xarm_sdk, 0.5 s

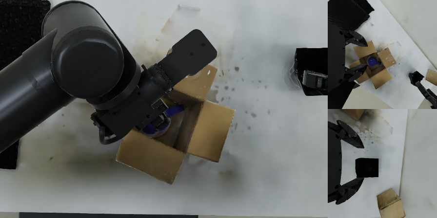R 352 -356 130, 34 5 -94, 13 -99 0, 105. L 256 56 188, 18 -27 -95, -74 -67 5, 69. Camera 134 212 925, 13 -25 -96, 5 -96 26
right.set_servo_cartesian([351.7, -356.4, 130.1, -179.9, -20.1, 7.4])
right.set_gripper_position(850)
left.set_servo_cartesian([256.4, 56.2, 187.7, 177.2, -18.8, -46.8])
left.set_gripper_position(557)

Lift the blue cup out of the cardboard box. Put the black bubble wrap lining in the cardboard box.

right.set_servo_cartesian([369.0, -375.4, 115.2, -180.0, -15.0, 7.4])
left.set_servo_cartesian([237.1, -4.5, 174.7, 180.0, 0.0, -60.0])
left.set_gripper_position(548)
